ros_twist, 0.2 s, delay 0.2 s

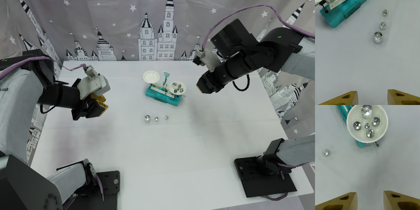R 256 -94 196, 33 26 -91, 62 -78 0, 21. L 209 242 184, 21 -66 -72, -95 -32 1, 25. Camera -73 127 626, 51 -11 -85, -11 -99 6

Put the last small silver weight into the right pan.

finished: true
